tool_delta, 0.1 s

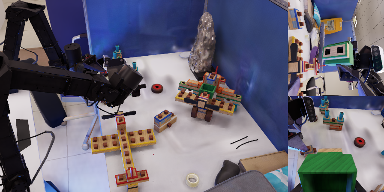R -74 557 741, 2 48 88, 99 -14 6, 52. L -146 585 825, 77 -9 -64, -11 -99 0, 76. Camera 740, 0 63 78, 100 0 0

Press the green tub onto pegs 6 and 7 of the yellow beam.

R486494483506476499459 L500500500500500500501
